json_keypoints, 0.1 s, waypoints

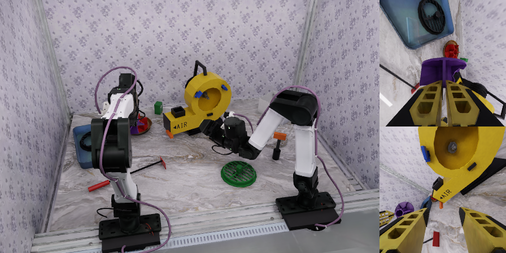R 343 -16 141, 90 41 -15, 17 -65 -74, 52. L 345 280 215, 65 3 -76, 75 -21 63, 4. Camera -735 226 941, 80 -13 -58, -16 -99 0
{"right": {"points": [235.1, -66.0, 159.6, 336.6, 6.8, 167.5, 348.9, -39.6, 114.4]}, "left": {"points": [267.5, 276.5, 305.9, 354.4, 277.0, 222.3, 336.6, 282.1, 207.3]}}

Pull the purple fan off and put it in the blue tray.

{"right": {"points": [234.4, -38.4, 153.4, 332.6, 39.0, 146.6, 347.7, -16.9, 104.7]}, "left": {"points": [296.0, 320.8, 307.4, 355.2, 330.8, 203.0, 337.3, 334.9, 195.1]}}
